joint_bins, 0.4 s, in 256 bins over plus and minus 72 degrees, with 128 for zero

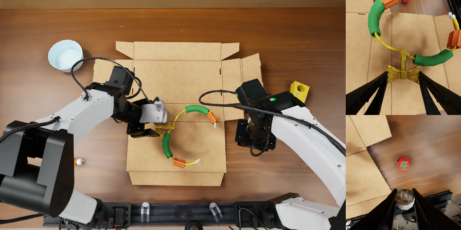R joints 17 85 51 -63 5 33, 200 -201 87, -9 -11 -99, -26 -96 13, 31. L joints -13 101 54 -39 37 78, 262 79 64, -10 -60 -79, -99 7 7, 61. Camera 65 30 788, 30 0 -95, -1 -100 0

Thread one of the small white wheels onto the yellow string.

147 134 135 124 128 137 68 128 128 128 128 128 128 137
